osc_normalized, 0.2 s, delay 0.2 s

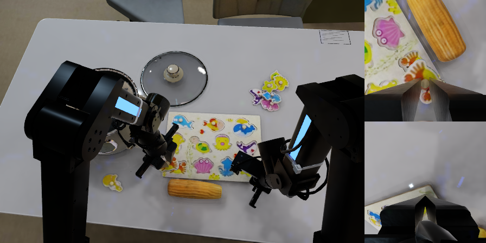R 239 -175 23, 29 9 -95, -81 55 -19, 0. L 271 84 70, -15 -22 -96, -81 59 -1, 11. Camera -1 0 850, 46 5 -89, -1 -100 -6

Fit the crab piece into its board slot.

[0.000, 0.000, 0.003, 0.003, 0.002, -0.008, 1.00, -0.002, -0.004, -0.065, -0.006, -0.001, -0.015, 1.00]
